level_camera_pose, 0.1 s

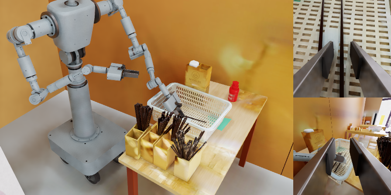R -64 907 1586, 99 9 -9, -9 0 -100, 26. L 244 1245 1575, 54 79 -30, -49 0 -87, 30. Base. Camera 1272, 0 56 83, 100 0 0
R484727646599509491491500400026 L561811644554579470451500413030 B500500500

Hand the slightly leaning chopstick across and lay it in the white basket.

hold
